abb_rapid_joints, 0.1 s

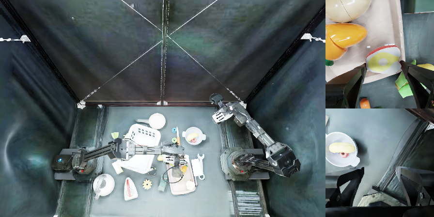R joints -63 -23 31 1 73 -2, 230 -336 202, 13 7 -99, 51 -86 1, 54. L joints 3 49 -36 -6 83 94, 10 -67 32, -12 10 -99, 2 100 10, 53. Camera -227 25 1247, 45 -2 -89, 0 -100 2
T_ROB_R: MoveAbsJ [-62.7,-22.5,30.6,0.8,72.7,-1.9], vmax, fine, tool0;
T_ROB_R: g_MoveTo 53.9;
T_ROB_L: MoveAbsJ [3.0,48.7,-36.0,-6.3,82.9,93.6], vmax, fine, tool0;
T_ROB_L: g_MoveTo 53.0;

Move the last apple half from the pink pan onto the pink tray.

T_ROB_R: g_MoveTo 54.2;
T_ROB_L: MoveAbsJ [3.4,48.7,-34.9,-6.6,81.8,93.5], vmax, fine, tool0;
T_ROB_L: g_MoveTo 12.4;
